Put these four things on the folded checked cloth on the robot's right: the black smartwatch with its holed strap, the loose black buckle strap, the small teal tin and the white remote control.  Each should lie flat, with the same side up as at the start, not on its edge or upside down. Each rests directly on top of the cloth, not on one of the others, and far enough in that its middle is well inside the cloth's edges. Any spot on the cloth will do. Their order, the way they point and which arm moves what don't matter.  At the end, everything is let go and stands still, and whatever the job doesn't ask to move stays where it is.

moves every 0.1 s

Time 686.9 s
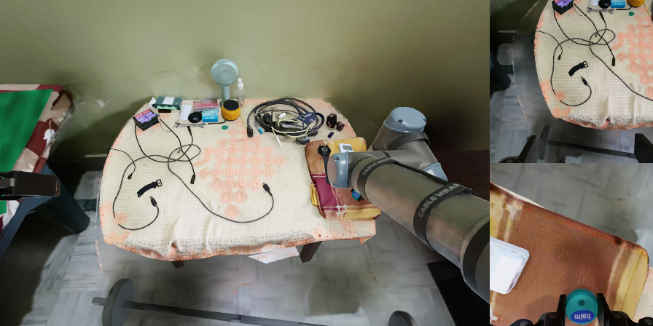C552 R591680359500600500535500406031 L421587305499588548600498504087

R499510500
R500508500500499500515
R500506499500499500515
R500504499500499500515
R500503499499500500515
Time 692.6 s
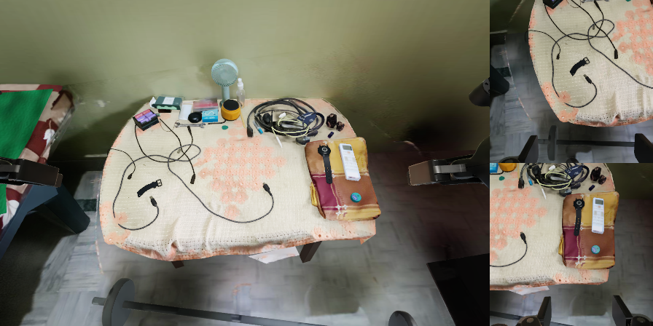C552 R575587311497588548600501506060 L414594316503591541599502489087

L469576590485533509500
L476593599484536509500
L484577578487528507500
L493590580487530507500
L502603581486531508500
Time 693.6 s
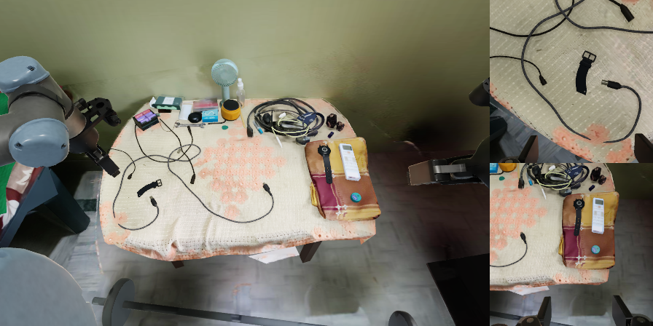C552 R575587312497588548600501506060 L410647361504599511574504433087

L526600545490524505500
L529601540490524505500
L529593534491522505500
L524574524493517504500
L516550515496511503500
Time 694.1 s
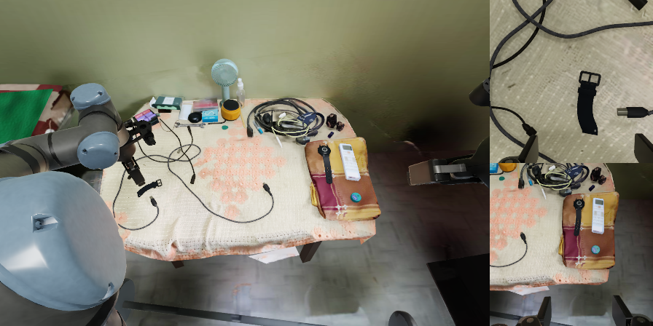C552 R575587312497588548600501506060 L418674372501600501557500418087

L510529509498507502500
L505515505499503501500
L502507503
L501503502
L500502501
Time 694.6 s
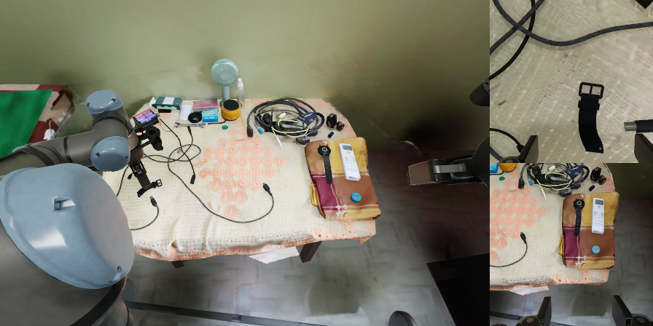C552 R575587312497588548600501506060 L420680374500600500554500416087

hold
hold
hold
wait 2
L501505500500501500462
L502511500500501500462
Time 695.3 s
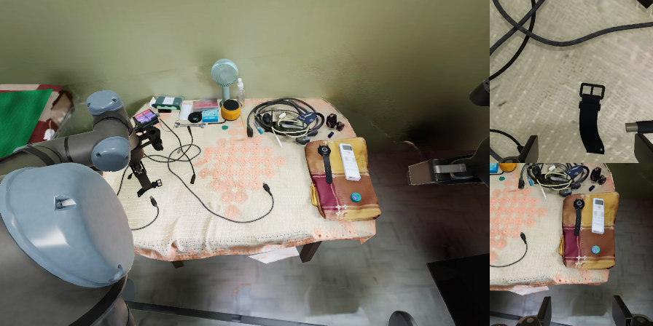C552 R575587312497588548600501506060 L420680374500600500554500416087

L503517500500501500462
L503522499
L503524498500502500477
L503522498500501500492
L502519498
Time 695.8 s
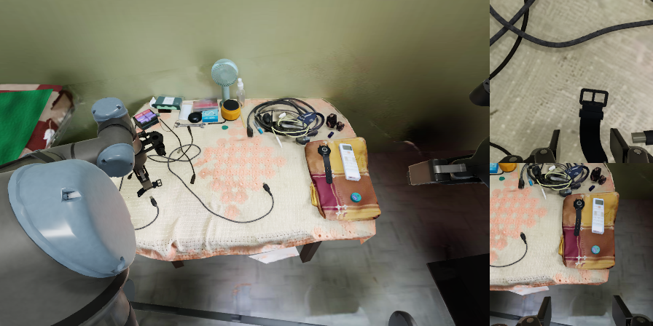C552 R575587312497588548600501506060 L420686374500600500553500415049

L502515499
L501512499
L501508499
L501505499
L500503499
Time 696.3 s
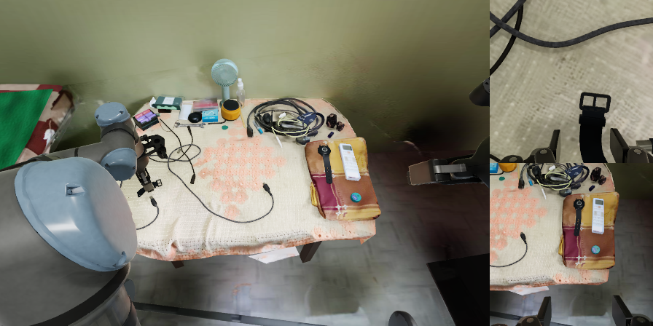C552 R575587312497588548600501506060 L421689374500600500553500415049

L500502499
L500502499
hold
L500501499500500500460
L500500499500500500460
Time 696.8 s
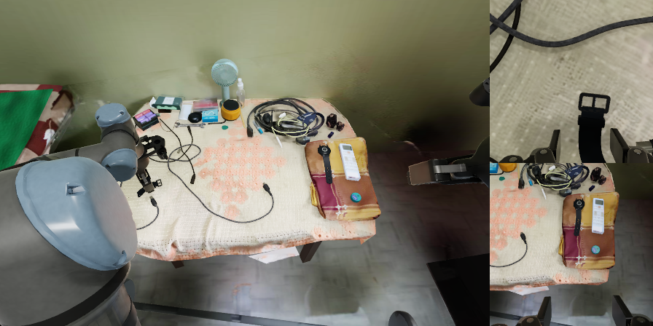C552 R575587312497588548600501506060 L421690374500600500553500415049

L500500500500500500460
hold
L500499500500500500466
L500500500500500500478
L500500500500500500478
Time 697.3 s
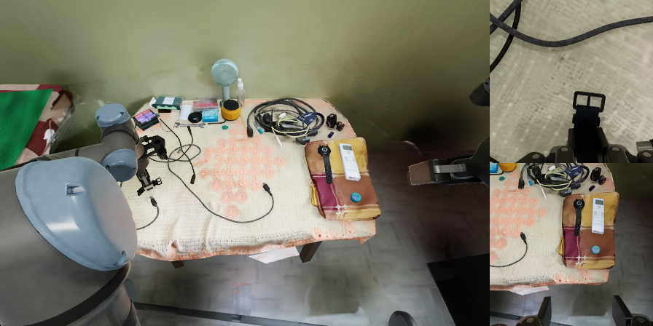C552 R575587312497588548600501506060 L421690374500600500553500415022

L500500500500500500478
L500494500
L500488500
L500482500
L500476500
L500474501
L500473501
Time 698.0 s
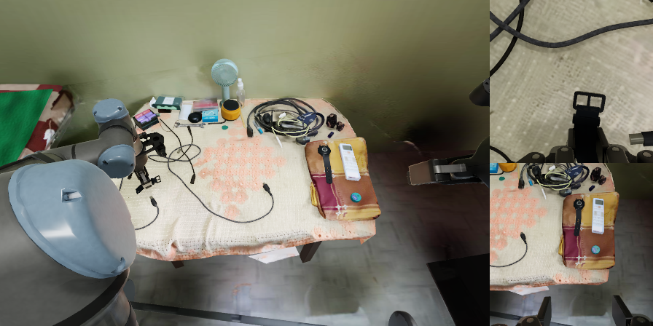C552 R575587312497588548600501506060 L421685374500600500553500415022

L500473501
L500478501
L500484501
L500490501
L500494501
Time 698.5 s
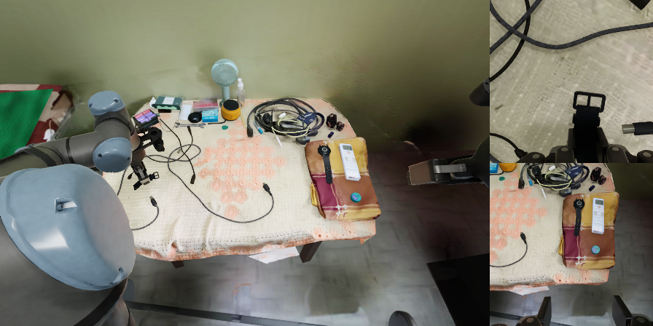C552 R575587312497588548600501506060 L421680374500600500553500415022

L500496501
L500497501
L500498501
hold
hold
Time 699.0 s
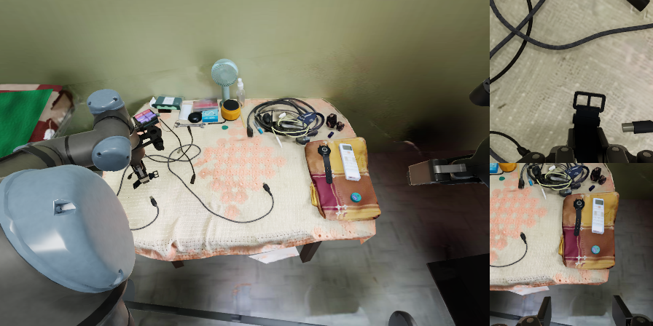C552 R575587312497588548600501506060 L421679374500600500553500415022

hold
L502501501
L508500503500499499490
L517500507500497499490
L529500511499494499490
L542500516499491500490
L555500519499489500490
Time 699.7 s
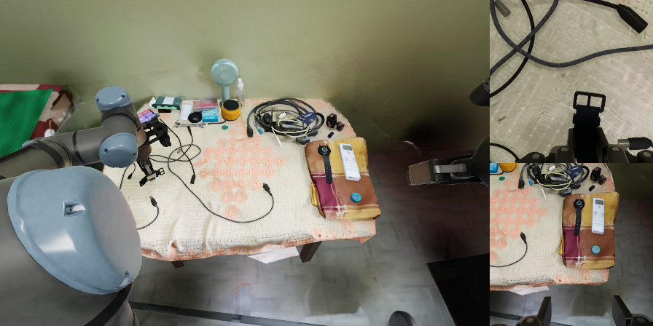C552 R575587312497588548600501506060 L427678377500600500556500417022

L569499522499487500490
L581499523500485500490
L593498523500483500490
L604498521500481500490
L614498518500479500490
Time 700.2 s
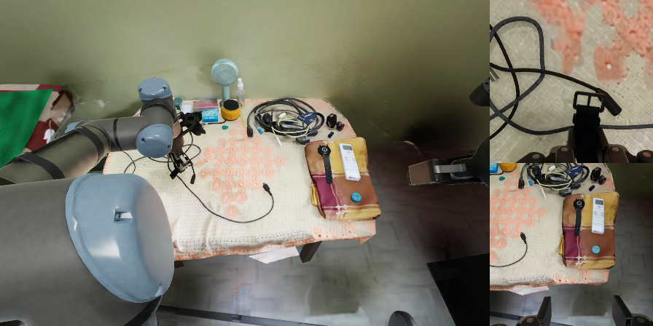C552 R575587312497588548600501506060 L452677384500600500569500427022

L622498514500478500490
L629498508499477500490
L600499504499482500490
L604499499499482500490
L609499493500481500490
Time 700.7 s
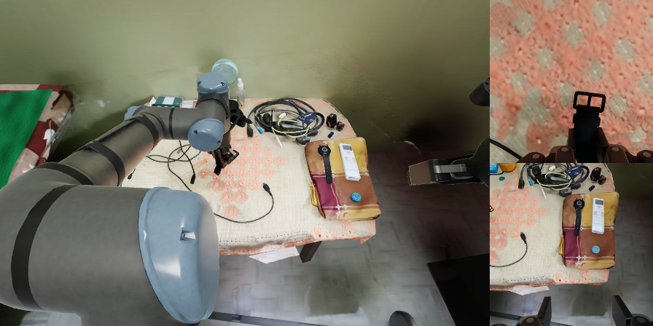C552 R575587312497588548600501506060 L486676387500600500583500444022

L621498487500479500490
L631498480500478500490
L603499482500483500490
L604500477499482500490
L604500472499482500490
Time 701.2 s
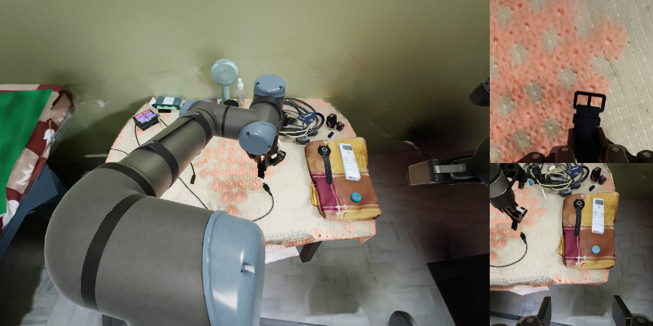C552 R575587312497588548600501506060 L520675382500600500592500461022

L610500465499481500490
L614500459499480500490
L611500455500481500490
L604500453500482500490
L594501454500484500490
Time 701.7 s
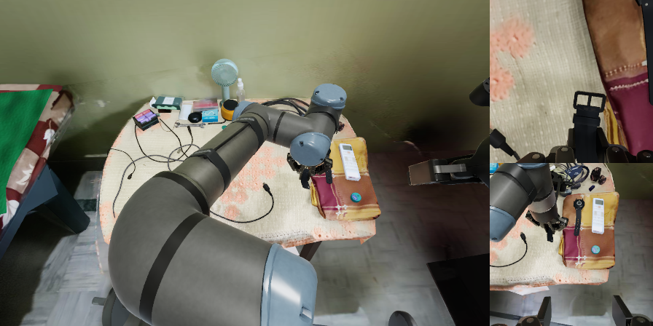C552 R575587312497588548600501506060 L553674371500600500598500480022

L582501456500485500490
L569502461500487500490
L555502467499490500490
L539502476499493500490
L524502484499496500490
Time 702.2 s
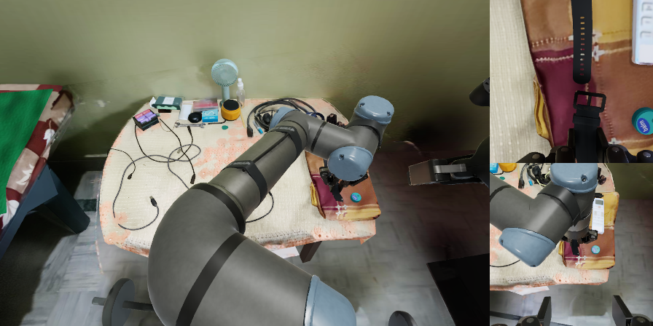C552 R575587312497588548600501506060 L573673360500600500600500493022

L514503491
L507503495
L503503498
L501503499
L500503499
L500503499
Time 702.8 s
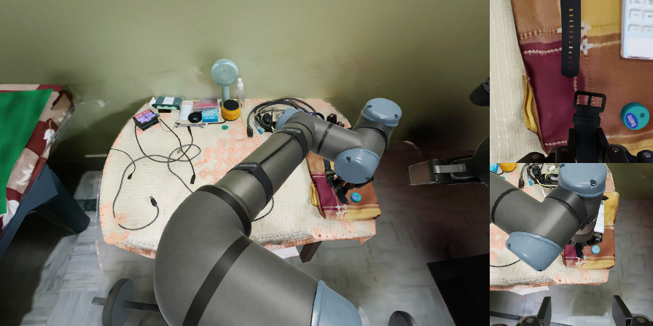C552 R575587312497588548600501506060 L575674358500600500600500494022

L500502499
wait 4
L500506500
L500512500
L500517501
L500519501
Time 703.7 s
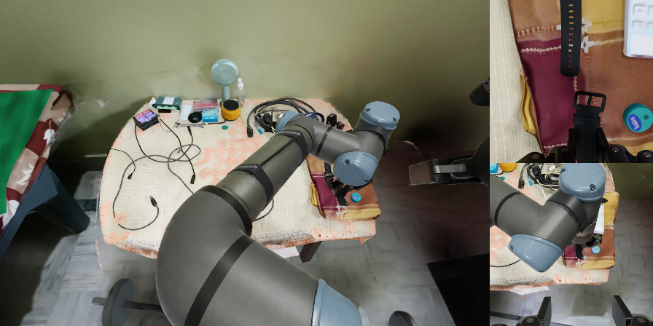C552 R575587312497588548600501506060 L575676358500600500600500494022

L500518501
L500516501
L500513501
L500510501
L500507501500500500515
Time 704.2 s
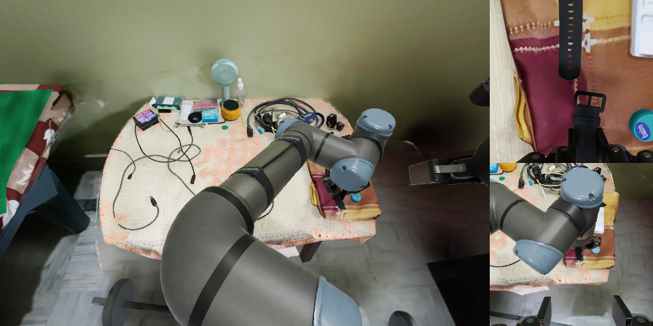C552 R575587312497588548600501506060 L576681358500600500600500494022

L500504501500500500515
L500502500500500500515
L500501500501500500515
L500494500501500500528
L500488501501500500518
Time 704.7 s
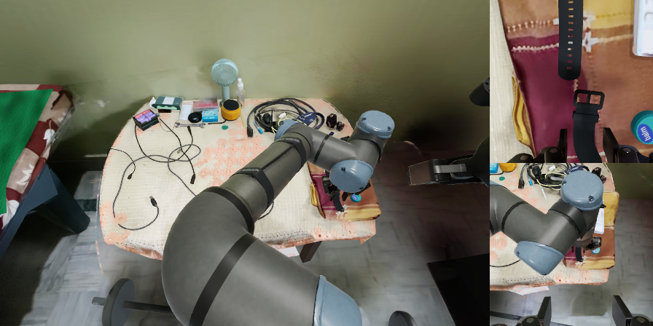C552 R575587312497588548600501506060 L575682358500600500600500494037

L500481501500500500518
L500476501500500500517
L500472501
L500474501
L500473501501500500518
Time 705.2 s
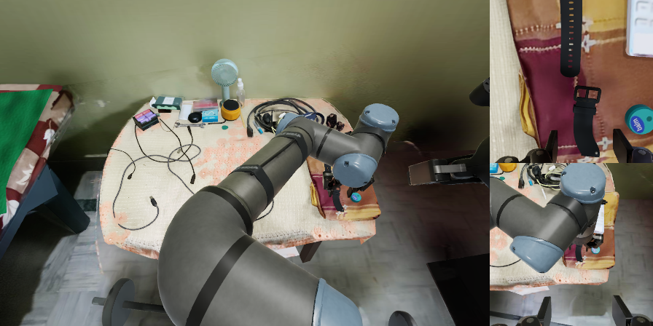C552 R575587312497588548600501506060 L575677358500600499600500494054

L500473501501500500518
L500472501501500500518
L500472501500500500518
L501471501
L501474501
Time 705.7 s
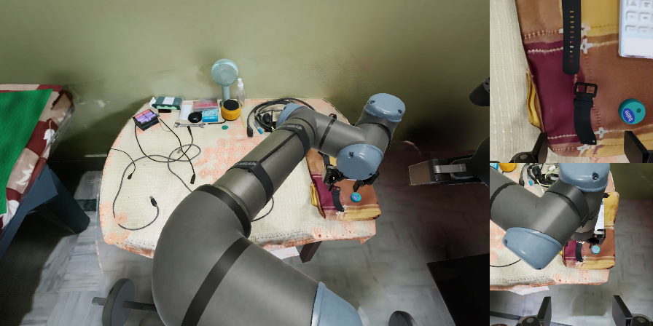C552 R575587312497588548600501506060 L575670358500600500600500494072

L501479501
L500485501
L500490501
L500493501
L500494501
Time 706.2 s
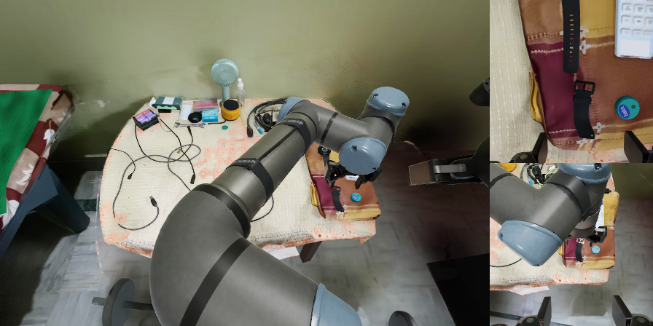C552 R575587312497588548600501506060 L575666358500600499600500494072

L500495501
L500496500
L500497500
hold
hold
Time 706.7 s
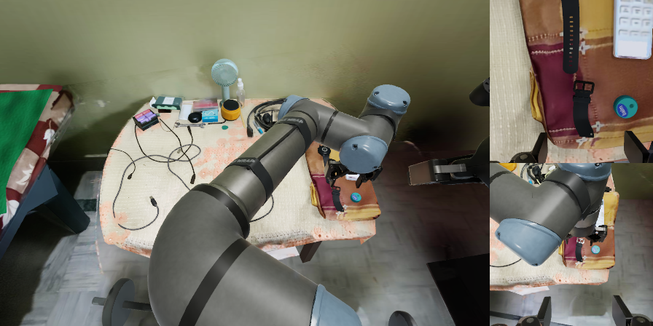C552 R575587312497588548600501506060 L576665358500600500600500494072

hold
hold
hold
hold
hold
